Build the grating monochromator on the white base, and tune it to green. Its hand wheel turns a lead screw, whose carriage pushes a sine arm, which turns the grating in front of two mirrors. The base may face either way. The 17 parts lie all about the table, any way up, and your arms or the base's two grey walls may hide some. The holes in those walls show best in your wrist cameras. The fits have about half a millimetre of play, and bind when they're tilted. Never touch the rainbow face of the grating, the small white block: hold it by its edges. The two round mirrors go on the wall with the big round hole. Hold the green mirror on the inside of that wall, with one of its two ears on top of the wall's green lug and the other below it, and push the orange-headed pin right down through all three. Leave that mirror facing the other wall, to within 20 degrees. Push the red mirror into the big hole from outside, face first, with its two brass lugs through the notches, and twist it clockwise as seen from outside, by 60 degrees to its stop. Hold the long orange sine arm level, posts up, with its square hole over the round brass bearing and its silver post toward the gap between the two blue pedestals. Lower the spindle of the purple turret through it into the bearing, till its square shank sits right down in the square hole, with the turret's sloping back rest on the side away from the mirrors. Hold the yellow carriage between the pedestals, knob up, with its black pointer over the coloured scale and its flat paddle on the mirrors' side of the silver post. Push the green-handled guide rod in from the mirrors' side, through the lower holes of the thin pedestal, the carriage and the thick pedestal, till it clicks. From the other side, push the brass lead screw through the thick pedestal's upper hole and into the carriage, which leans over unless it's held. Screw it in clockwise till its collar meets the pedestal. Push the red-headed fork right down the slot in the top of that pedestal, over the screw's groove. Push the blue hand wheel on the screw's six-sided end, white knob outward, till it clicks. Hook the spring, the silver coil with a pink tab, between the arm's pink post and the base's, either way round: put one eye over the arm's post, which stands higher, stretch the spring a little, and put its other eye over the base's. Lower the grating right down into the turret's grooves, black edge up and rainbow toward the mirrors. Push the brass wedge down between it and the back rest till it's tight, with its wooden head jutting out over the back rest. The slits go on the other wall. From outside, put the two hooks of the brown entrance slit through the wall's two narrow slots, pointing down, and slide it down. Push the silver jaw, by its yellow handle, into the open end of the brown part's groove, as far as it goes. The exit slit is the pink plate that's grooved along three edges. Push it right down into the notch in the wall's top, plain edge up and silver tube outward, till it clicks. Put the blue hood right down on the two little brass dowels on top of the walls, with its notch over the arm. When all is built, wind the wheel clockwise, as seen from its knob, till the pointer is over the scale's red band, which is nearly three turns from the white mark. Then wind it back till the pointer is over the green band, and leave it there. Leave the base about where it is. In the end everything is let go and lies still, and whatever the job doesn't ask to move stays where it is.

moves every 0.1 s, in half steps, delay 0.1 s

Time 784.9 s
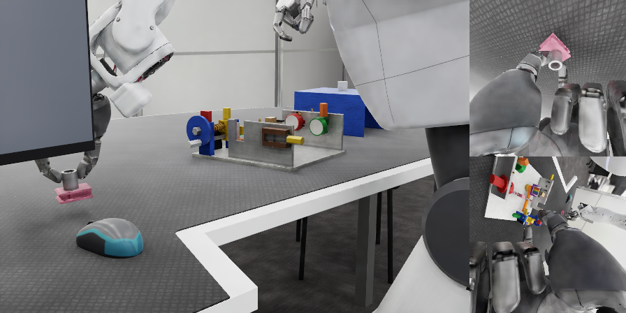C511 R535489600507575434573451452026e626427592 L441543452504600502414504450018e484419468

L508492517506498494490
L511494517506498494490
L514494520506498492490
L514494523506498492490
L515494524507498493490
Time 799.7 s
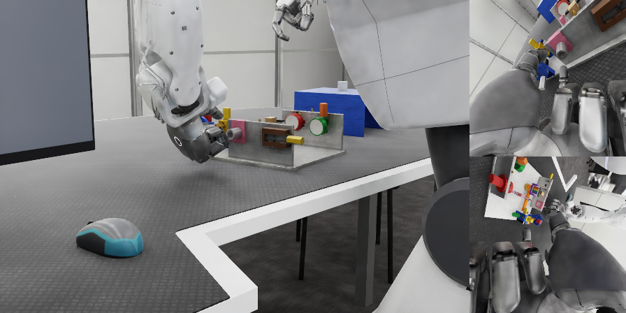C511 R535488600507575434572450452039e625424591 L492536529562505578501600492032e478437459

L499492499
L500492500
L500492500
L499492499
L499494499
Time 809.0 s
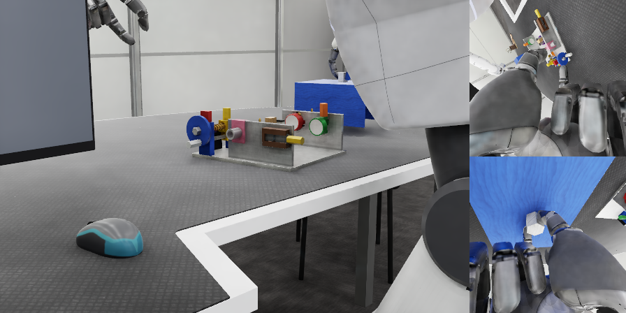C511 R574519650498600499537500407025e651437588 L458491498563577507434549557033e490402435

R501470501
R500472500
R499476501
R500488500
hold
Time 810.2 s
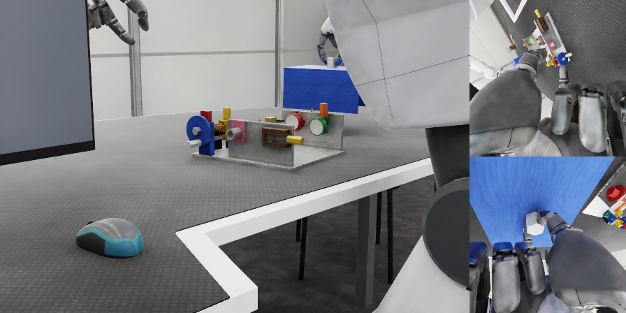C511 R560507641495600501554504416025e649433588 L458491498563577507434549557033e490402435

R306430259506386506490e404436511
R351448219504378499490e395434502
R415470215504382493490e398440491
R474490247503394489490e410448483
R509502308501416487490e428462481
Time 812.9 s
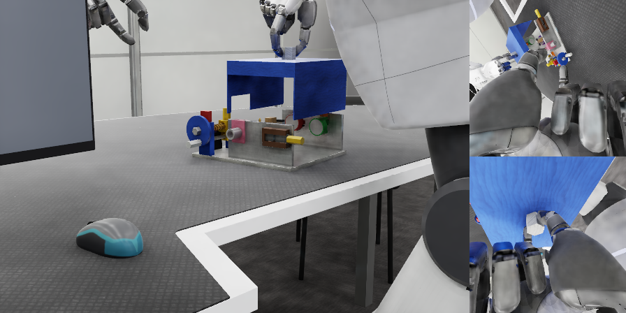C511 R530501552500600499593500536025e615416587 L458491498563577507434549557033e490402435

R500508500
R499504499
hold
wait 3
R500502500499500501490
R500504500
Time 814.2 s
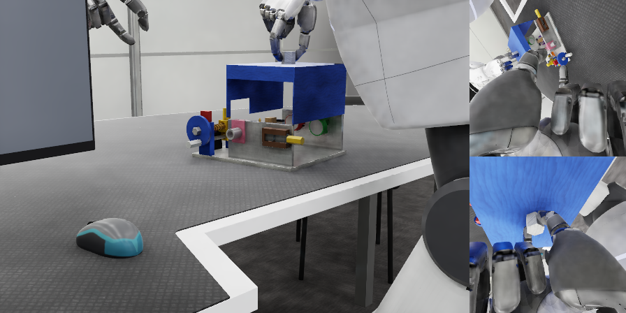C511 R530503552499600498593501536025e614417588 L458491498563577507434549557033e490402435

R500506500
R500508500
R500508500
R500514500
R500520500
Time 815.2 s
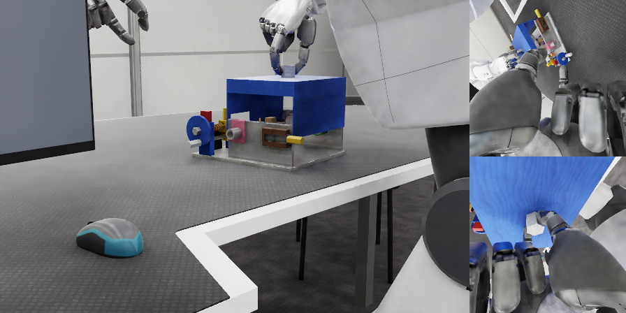C511 R530511552499600498593501536025e611420589 L458491498563577507434549557033e490402435

R500512500
R500514500
R500514500
R500514500
R500512500
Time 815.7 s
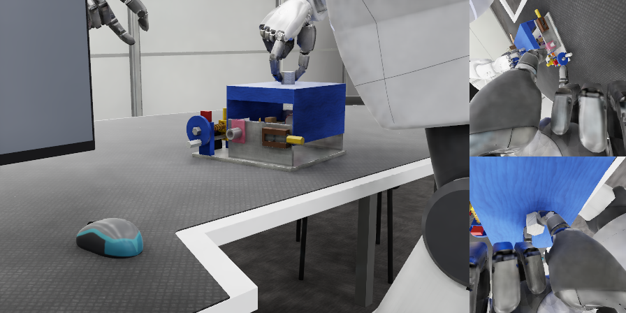C511 R530514552499600498593501536025e609422589 L458491498563577507434549557033e490402435

R500510500
R500510500
R500508500
R500506500
R500508500
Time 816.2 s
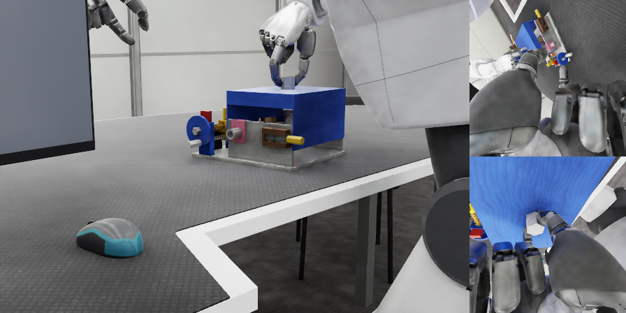C511 R530517552499600498593501536025e608423589 L458491498563577507434549557033e490402435

R500508500
R500508500
R500508500
R500508500
R500508500
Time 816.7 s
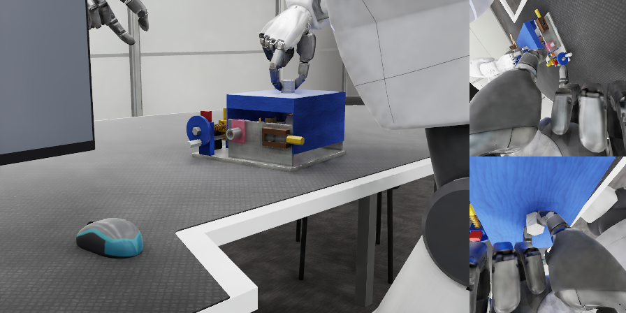C511 R530519552499600498593501536025e608424590 L458491498563577507434549557033e490402435

R500508500
R500504500
R500504500
R500508500
R500506500
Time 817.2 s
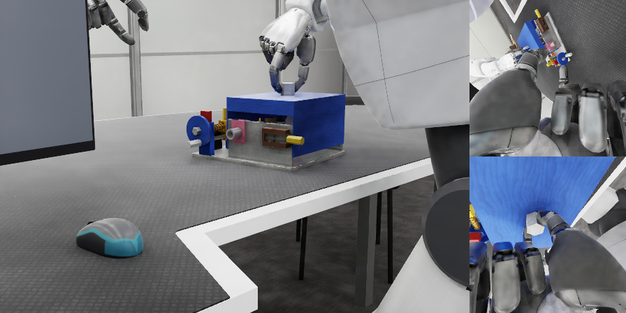C511 R530520552499600498593501536025e607425590 L458491498563577507434549557033e490402435

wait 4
R500502500
R500502497
R500502497
R501502499503500500490
R501506499
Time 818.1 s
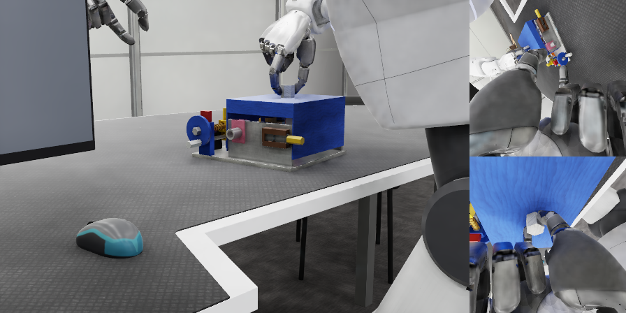C511 R530521552499600499593501536025e607425590 L458491498563577507434549557033e490402435

R500508500
R500508500
R500506500
R500506500
R500508500
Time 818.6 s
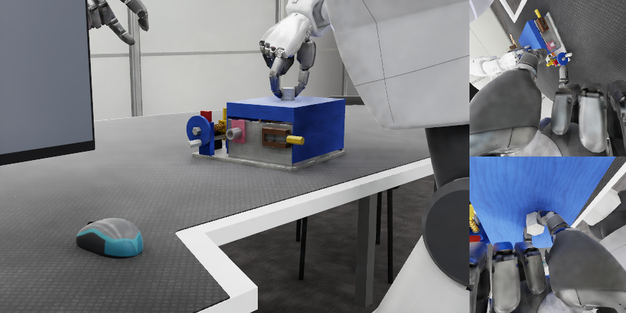C511 R530523552499600500593501536025e606426590 L458491498563577507434549557033e490402435

R500506500
R500504500
R500504500
R500504500
hold
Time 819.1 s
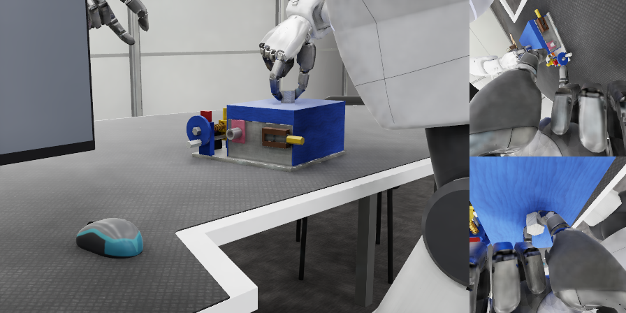C511 R530524552499600500593501536025e605427590 L458491498563577507434549557033e490402435

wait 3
R500502500500500500521
R500502500500500500521
R501502499500500500513
hold
hold
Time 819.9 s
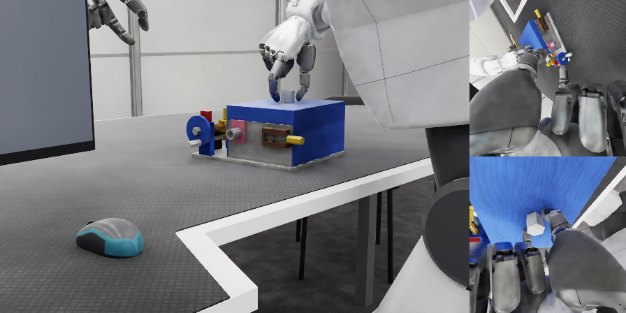C511 R530524552499600500593501536040e605427590 L458491498563577507434549557033e490402435

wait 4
R500488500
R500476500
R500470500
R500470500
R500472500
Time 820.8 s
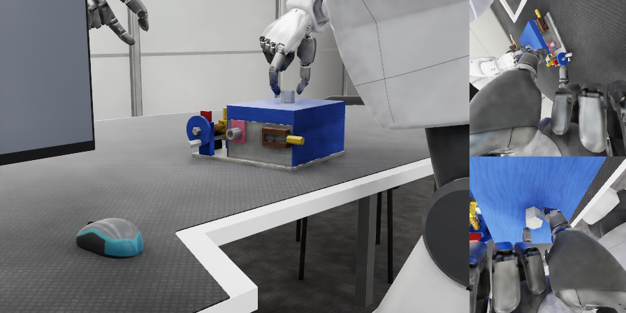C511 R530520552499600500593501536040e607424589 L458491498563577507434549557033e490402435

R500474500
R500474500
R500472500
R500470500
R500470500
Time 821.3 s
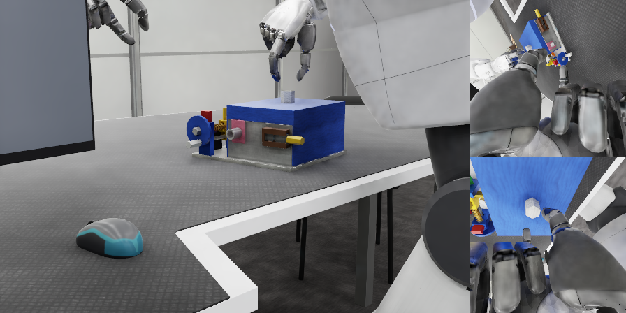C511 R530512552499600500593501536040e610421589 L458491498563577507434549557033e490402435

R500472500
R500474500
R500486500
R500496500
hold
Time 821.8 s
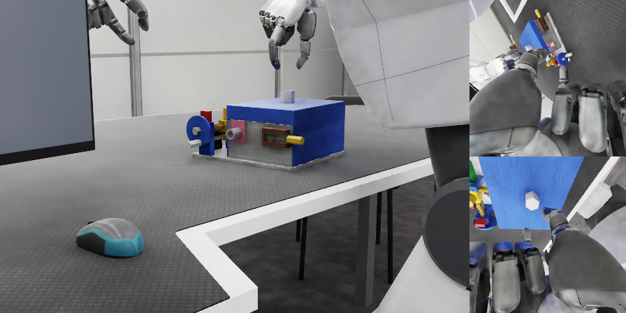C511 R530507552499600500593501536040e612418588 L458491498563577507434549557033e490402435

hold
R500498508499506499500e504502501
R496496533496520493500e508504503
R490492564493538487500e513508504
R494490588487554482500e518512507
R501484603482564476500e523516509
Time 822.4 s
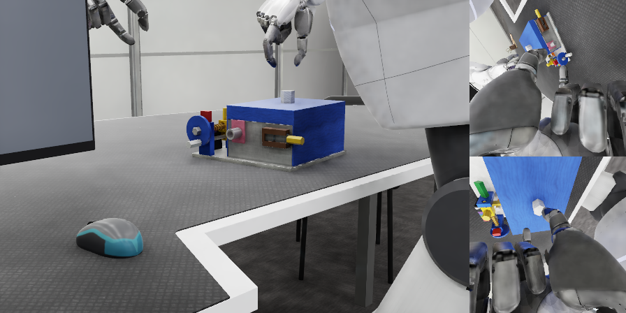C511 R528505561506600494599495516040e615420589 L458491498563577507434549557033e490402435

R511480608475568474500e525518509
R521474600469568474500e528518509
R528468591462564476500e530518507
R529462578458556480500e528518506
R531460565460548486500e525516506
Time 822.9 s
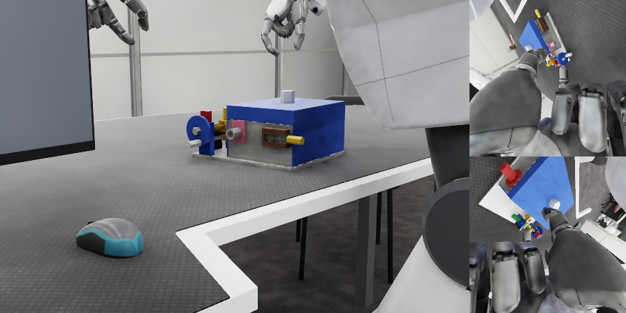C511 R530497589515590458587468463040e621424591 L458491498563577507434549557033e490402435

R528462548465538490500e523514503
R521470535473528493500e517510503
R513482521483516497500e510506501
R506494509493506499500e503502500
hold
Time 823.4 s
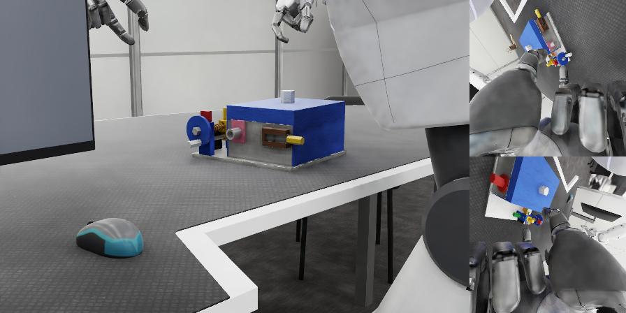C511 R534489600507575434572451452040e626427592 L458491498563577507434549557033e490402435

hold
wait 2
L499506507e497504506
L499522524503500503500e489512520
L500546545508500506500e480524534
L501568564513500507500e472538548
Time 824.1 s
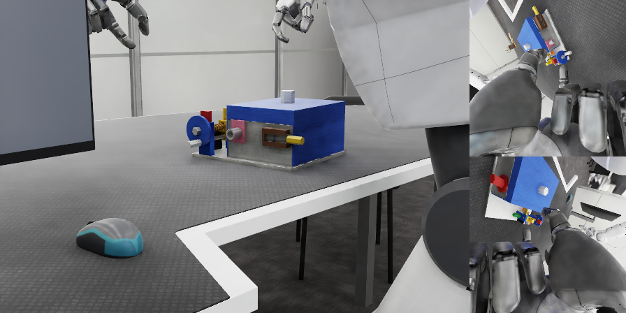C511 R535489600507575434572451452040e626427592 L458494502562578509433546558033e488404438

L507584578513500507500e469552556
L518598586516498507500e467564561
L528606588518494504500e470574561
L536608582518490501500e476582558
L542606574517488500500e481584549
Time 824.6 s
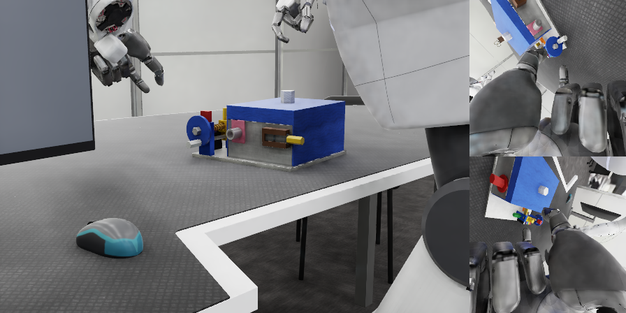C511 R535489600507575434572451452040e626427592 L462518524556579523428532562033e481419452

L544596561514486500500e487582541
L539582545513486499500e494572531
L531562531510488499500e497556523
L521538516504494499500e500534511
L508514506e500512503
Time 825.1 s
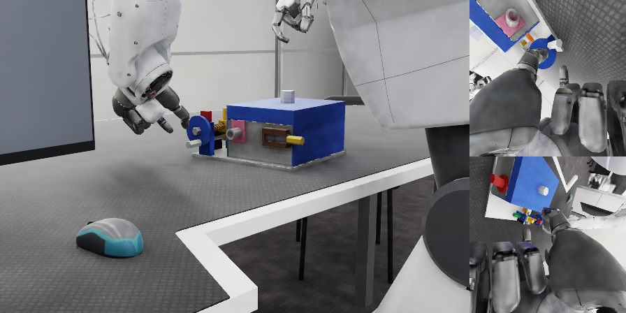C511 R535489600507575434572451452040e626427592 L471539537553576539422525557033e478437461

hold
hold
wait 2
L504506504500500500494
L508512506500500500494
L511512506
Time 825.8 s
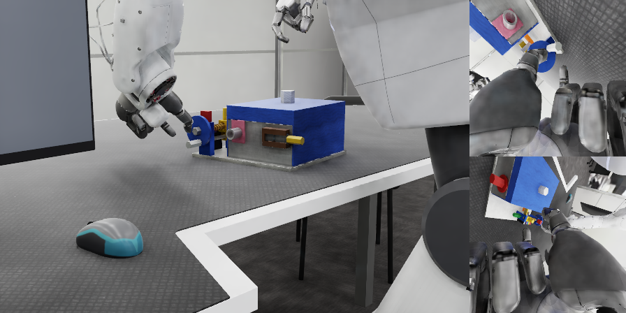C511 R535489600507575434572451452040e626427592 L472541538553575539422525557031e478439462

L508510506
L506508506499502499500
L507508504
L508508506e499514493
L507508504e497514492
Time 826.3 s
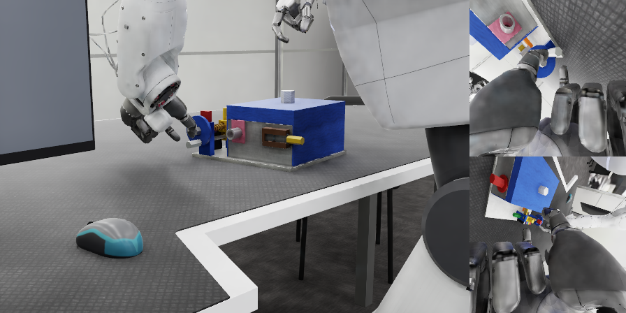C511 R535489600507575434572451452040e626427592 L475544539553576538422526557030e479441463

L503508500
L504506501
L503504503
L503504503
L506504503
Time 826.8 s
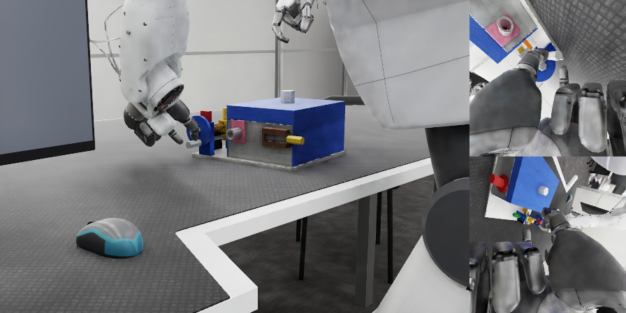C511 R535489600507575434572451452040e626427592 L476545540553575538422526557030e479443463

L506506503
L506506503
L503504503
L503504503
L503504503e499510493
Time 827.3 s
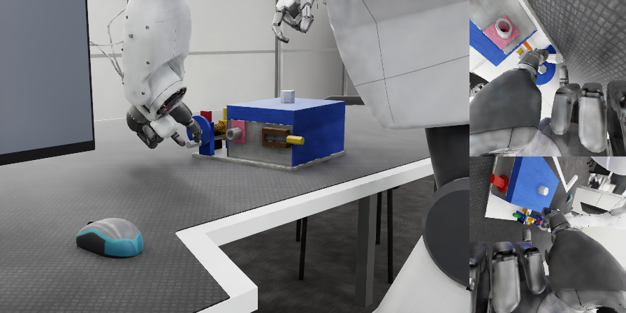C511 R535489600507575434572451452040e626427592 L477547541553575538422526557030e479444463

L504506504e499512493
L504508501
L503504500
hold
hold
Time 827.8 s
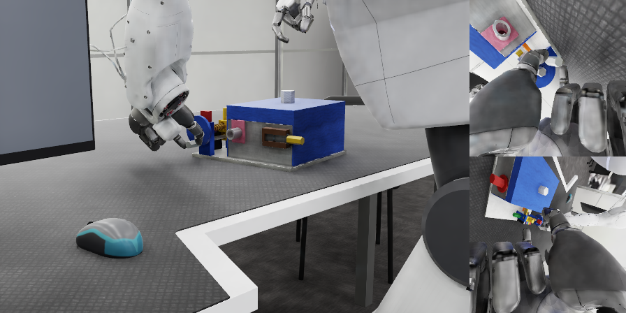C511 R535489600507575434572451452040e626427592 L478548541554575538422526557030e479446463

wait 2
L500500500500502500471
L500500500500502500471
L503500500500500500491
L501500499500500500491
L500500500500502500491
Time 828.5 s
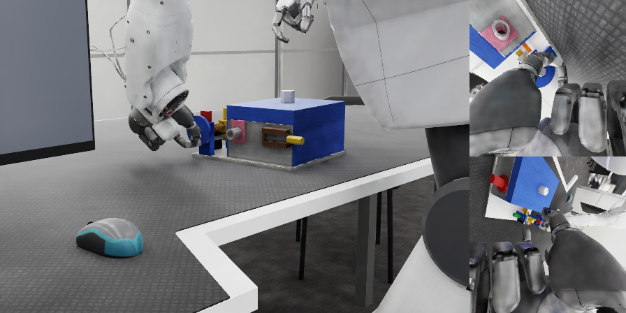C511 R535489600507575434572451452040e626427592 L478548541553576538422526557011e479446463

hold
hold
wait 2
L497500503
L494500506
L490498507
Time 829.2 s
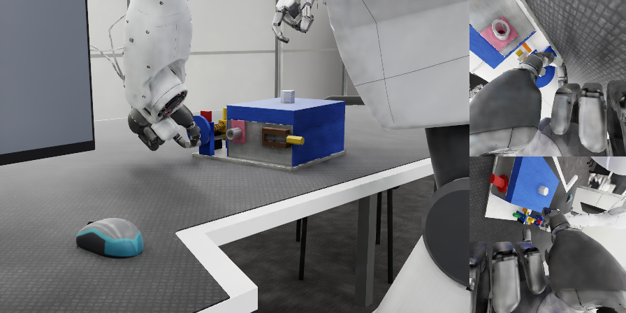C511 R535489600507575434572451452040e626427592 L477548542554576537423526558011e479446463

L487496510
L486494511
L487492513
L489488511
L490486510
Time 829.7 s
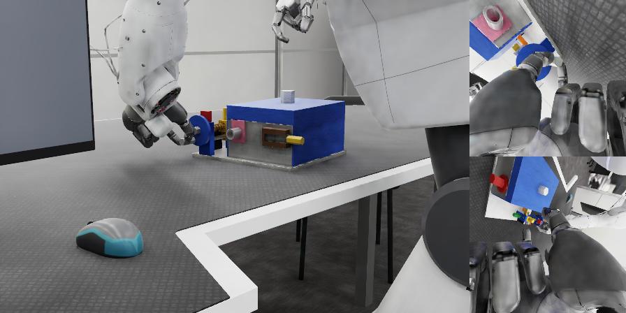C511 R535489600507575434572451452040e626427592 L474547544554576537423526558011e479446464

L490484507
L493482507
L496482504
L499482501
L500482500
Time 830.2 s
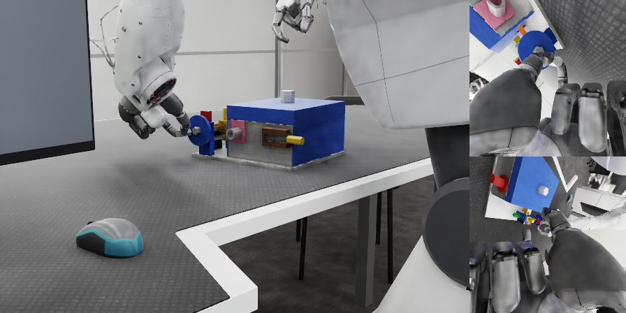C511 R535489600507575434572451452040e626427592 L472542546553576538423526558011e479444464

L501482499
L504482496
L506484494
L509486492
L510486490
